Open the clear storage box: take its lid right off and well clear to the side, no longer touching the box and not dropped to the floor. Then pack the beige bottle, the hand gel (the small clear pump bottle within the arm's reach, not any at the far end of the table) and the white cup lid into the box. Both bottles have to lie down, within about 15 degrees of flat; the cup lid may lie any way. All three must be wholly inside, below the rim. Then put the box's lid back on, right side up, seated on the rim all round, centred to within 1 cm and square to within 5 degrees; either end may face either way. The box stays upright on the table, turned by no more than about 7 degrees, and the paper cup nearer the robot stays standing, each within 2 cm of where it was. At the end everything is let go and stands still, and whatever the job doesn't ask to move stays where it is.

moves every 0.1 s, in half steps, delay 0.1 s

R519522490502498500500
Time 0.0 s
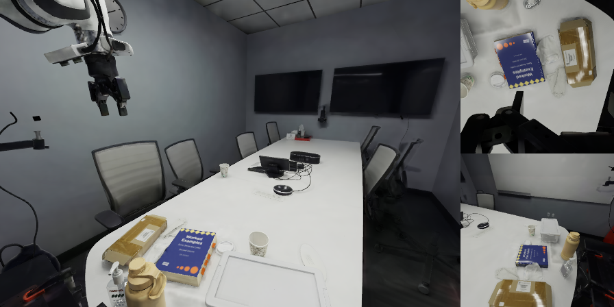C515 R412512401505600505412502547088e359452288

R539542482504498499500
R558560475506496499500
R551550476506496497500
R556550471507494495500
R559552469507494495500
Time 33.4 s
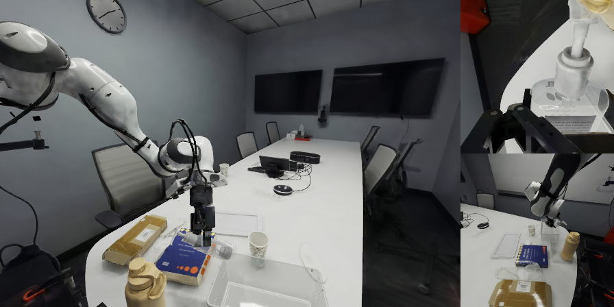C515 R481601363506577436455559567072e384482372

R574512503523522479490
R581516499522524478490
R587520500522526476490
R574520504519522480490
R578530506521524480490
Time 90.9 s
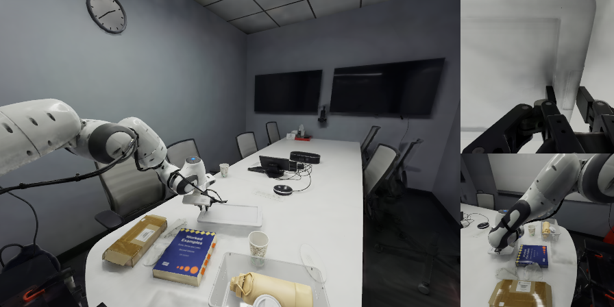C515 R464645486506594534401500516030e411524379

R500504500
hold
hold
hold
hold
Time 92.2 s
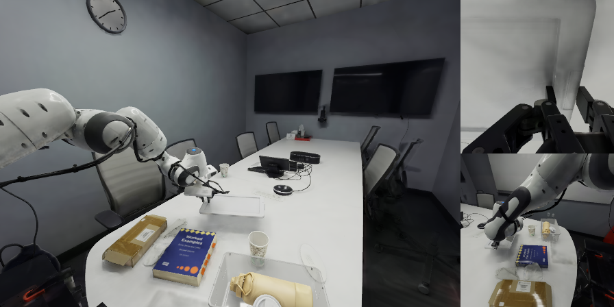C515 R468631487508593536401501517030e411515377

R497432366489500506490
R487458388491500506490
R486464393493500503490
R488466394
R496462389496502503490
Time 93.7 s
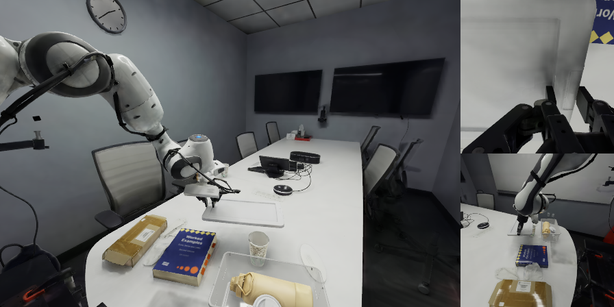C515 R479614441505595529402500517030e416481354

R498464403500506500490
R499464394498506500490
R496468411
R497468407500506502490
R498468405500506502490
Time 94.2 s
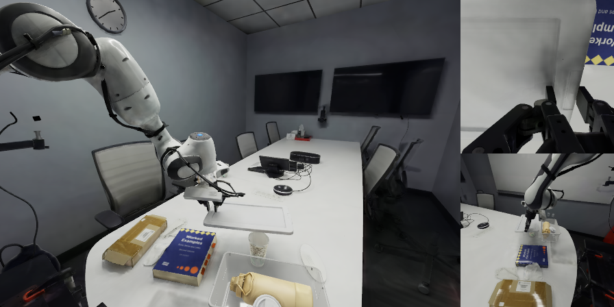C515 R482610428506596528402501519030e416475347

R501468394500506502490
R498472411
R497474409
R497476405
R499478394500506502490
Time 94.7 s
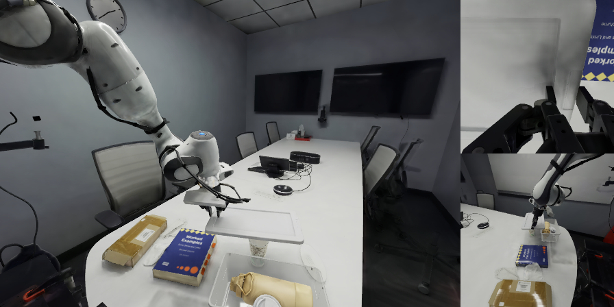C515 R485608415506596527402501519030e416471340

R496480411
R497488409498506502490
R495494409
R497500399
R495498418
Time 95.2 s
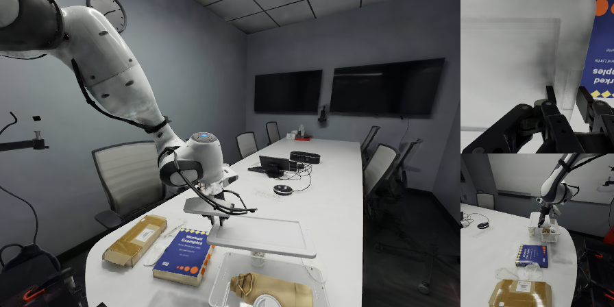C515 R488608401506596526402501520030e416468334

R497510417500506502490
R495520420500506500490
R496532415500506500490
R497526431500506500490
R498536437500506500490
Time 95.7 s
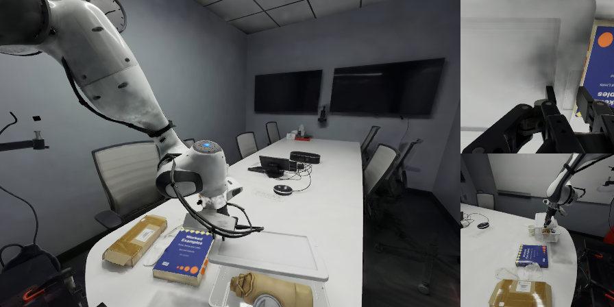C515 R490612387505597525402500520030e418468329

R500540447500506500490
R499544453502506500490
R500542457502506498490
R499534464502506498490
R497530474500506498490
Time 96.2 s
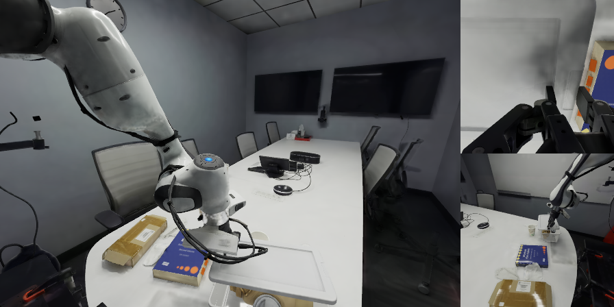C515 R492619378505597525402500521030e423471327

R495524483500506500490
R496522489502506500490
R496520491502506498490
R500522490502506498490
R500522490502506498490
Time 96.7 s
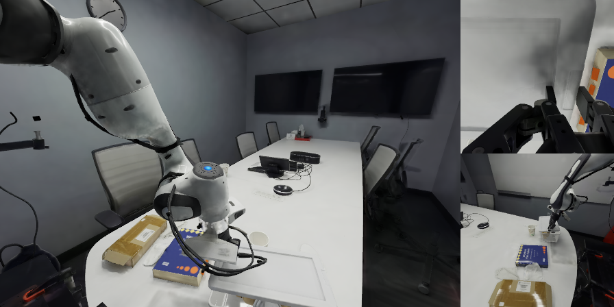C515 R491623377505597525402500521030e425473327

R500520490502506500490
R502514491502506500490
R502508491502506500490
R502504491502506498490
R502502491500506498490
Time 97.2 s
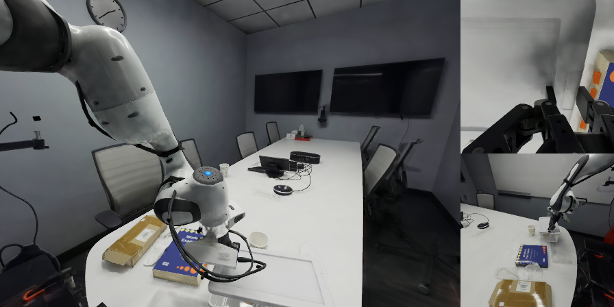C515 R491626377505597525402500521030e427475327

R500502490500506500490
R500502490500506500490
R500502490
R500502492
R499502492
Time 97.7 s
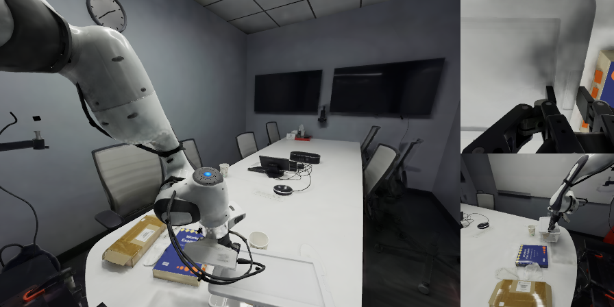C515 R492626377506597525403499523030e427475327

R497500494
R497500496
R496500499
R496500499
R496498501
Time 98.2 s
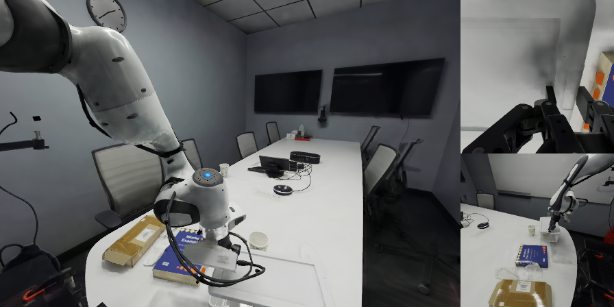C515 R492626376506597525403500524030e427475327

hold
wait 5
R500504500
R500510498
R500516498
R500522500
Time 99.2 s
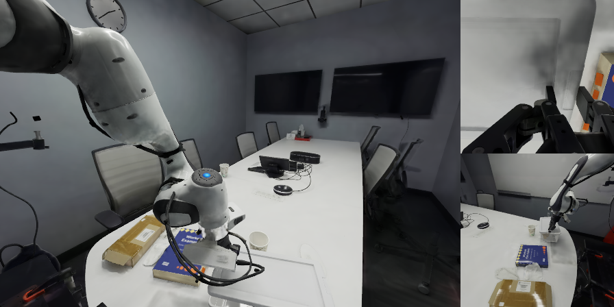C515 R491627376506597525403500523029e427475327

R499522494
R498520488
R497516482
R498512480
R499510484
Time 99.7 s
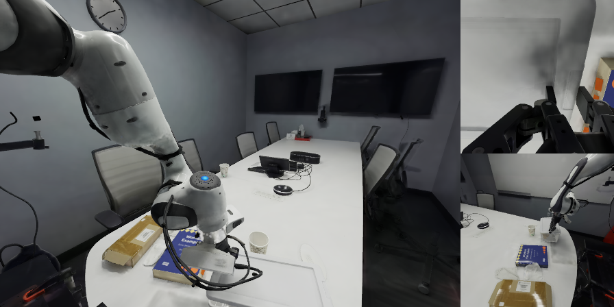C515 R491628374506597524403500524029e428476327

R500508492
R500506498
R500506500
R500506500
R500512500508500499490
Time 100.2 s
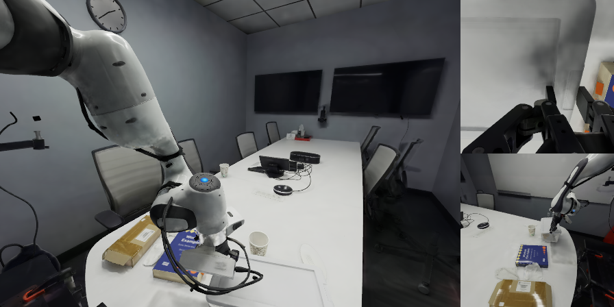C515 R491629373506597524403500524029e428476326

R500518502512500498490
R500524502516500497490
R503526504518500497490
R503522506514500497490
R503516506508500500490
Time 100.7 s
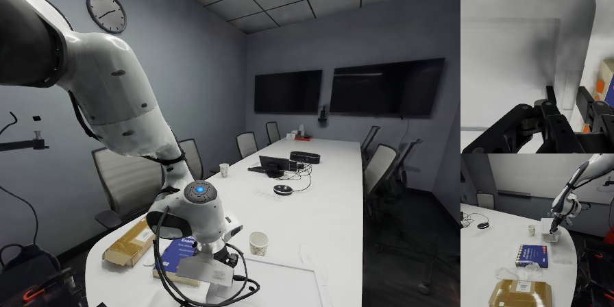C515 R490630373508595530403501524029e432478320

R503512506
R501508508
R501508508
R501508508
R503506507
R503506506
R501504506
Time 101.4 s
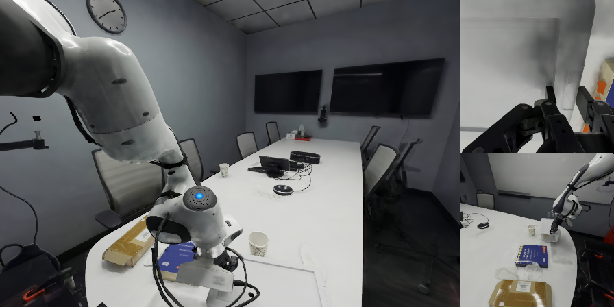C515 R491632373508594532403501523029e434480316

R501504504
R499502504
hold
hold
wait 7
R498502502500500500520
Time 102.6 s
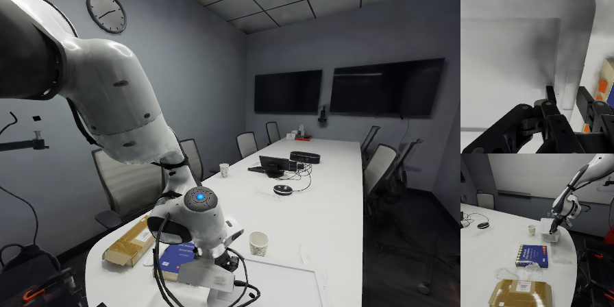C515 R491632373508594533403500524029e434481316

R498502502500500500520
R498500500500500500520
R502500498500500500514
R505498493500500498505
R506496491
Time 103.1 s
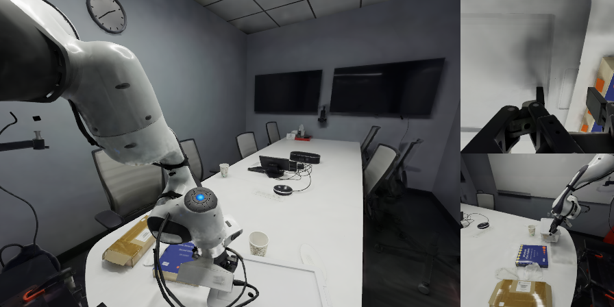C515 R490633374507594533403499523050e435481316

R504496491
R503496493
R502496498
hold
hold
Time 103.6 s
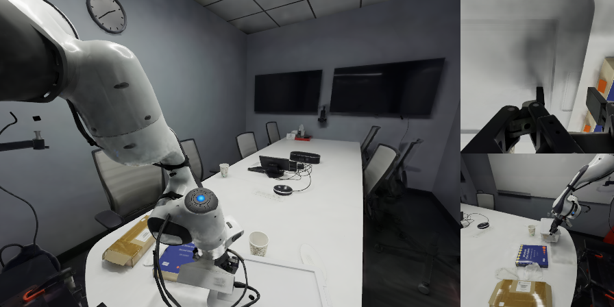C515 R491633373508594534403499524050e435481316

hold
R498472490500498498538
R497448482498500498538
R496410480498500498536
R490380481498498500527
R483356487498500502518
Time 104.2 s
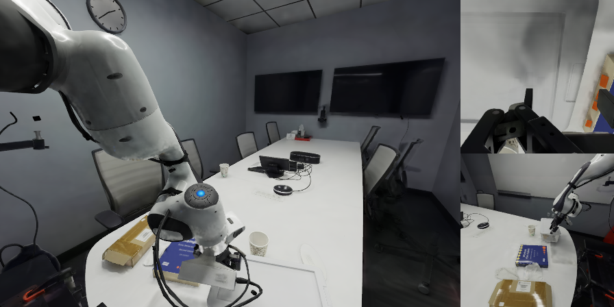C515 R493626373509594534403501523079e430476315

R479346488499502504508
R475384486
R473426485497504505500
R473466485497504505500
R475490488497504505500
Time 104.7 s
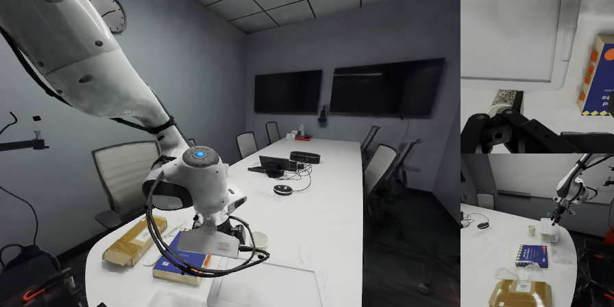C515 R493607372509594534402502522088e418465315

R480496492499504504500
R485496495499504504500
R489492496
R493490497
R497490496
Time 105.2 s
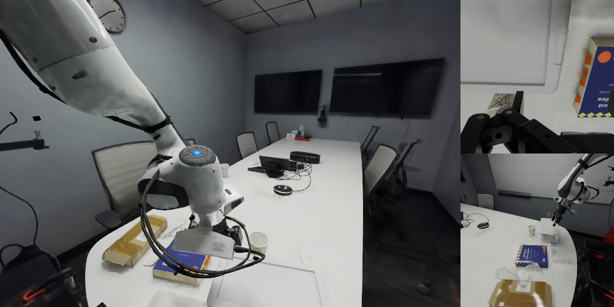C515 R490607372508594533403500523088e416463315

R498494498
hold
hold
hold
R502504502
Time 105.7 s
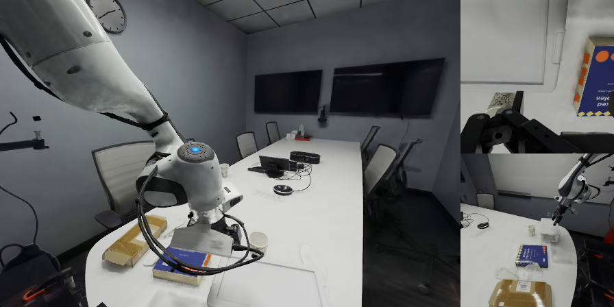C515 R490606371508594533403500523088e415462315

R502504502
R502502502
R502502502
R503502504
R503502504
R503502504
R503502504
R504502501
R504502501
R504502501
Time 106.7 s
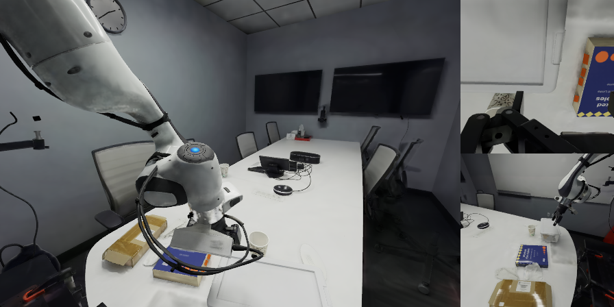C515 R490606371508594533403500523088e415463315

R504502501
R502502502
R502502502
hold
hold
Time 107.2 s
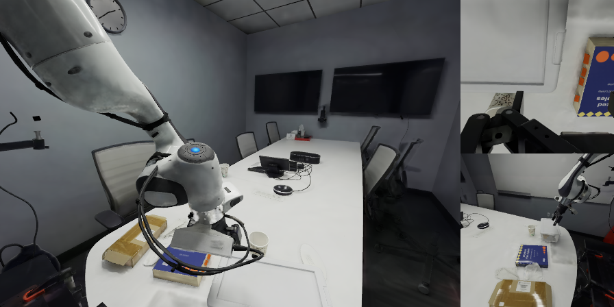C515 R490606371508594533403500523088e415463315

done
